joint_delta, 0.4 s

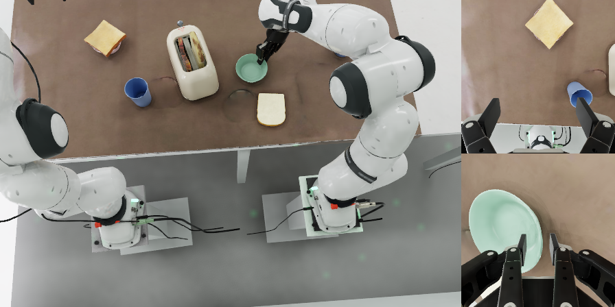R joints 12 13 2 -120 25 122 -35, 495 -183 39, -23 33 -92, 52 -75 -40, 32. L joints 9 -5 -8 -90 0 87 2, 529 450 372, 2 0 -100, 5 -100 0, 88. Camera -178 -26 1145, 27 -1 -96, -7 -100 -1

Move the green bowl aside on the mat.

R503503502493499513507468
